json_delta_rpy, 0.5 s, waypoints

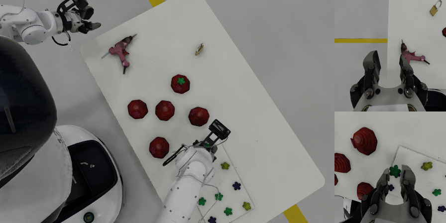R 471 -191 70, 40 13 -91, 29 -96 -1, 27. L 356 434 152, 82 2 -58, 2 -100 0, 55. Camera 306 -177 1107, 10 17 -98, 86 -52 0

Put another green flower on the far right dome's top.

{"right": {"position": {"x": 27.2, "y": 65.1, "z": 1.1}, "rotation": {"roll": -0.2, "pitch": -0.2, "yaw": 3.6}, "grip": 0.14}, "left": {"position": {"x": -0.1, "y": -0.2, "z": 0.1}, "grip": 0.46}}
